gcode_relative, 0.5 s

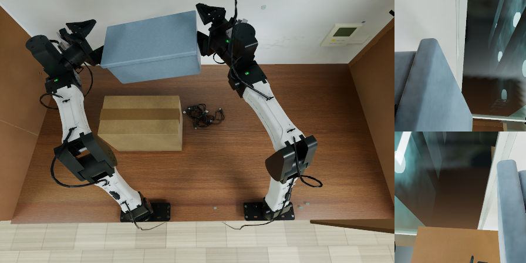R 546 30 461, 80 60 6, 5 4 -100, 94. L 558 370 398, 85 -53 -3, 5 1 100, 94. Camera 6 44 902, 37 -1 -93, -1 -100 0

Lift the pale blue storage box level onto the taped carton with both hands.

T1 G91 G1 X-7.8 Y-4.7 Z-5.2 A-0.1 B0.4 C-0.6 S94.0
T2 G91 G1 X-12.1 Y2.8 Z-0.6 A0.0 B0.1 C-0.7 S94.0
